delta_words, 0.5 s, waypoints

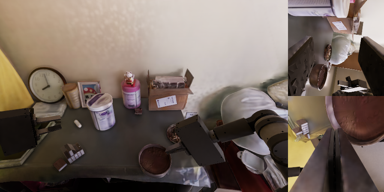R 99 434 277, -73 67 14, 58 71 -40, 0. L -358 383 365, 75 26 61, 20 -97 16, 40. Base. Camera 583, 0 56 83, 100 0 0

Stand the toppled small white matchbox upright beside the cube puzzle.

R right 0 L open 1 B475500500
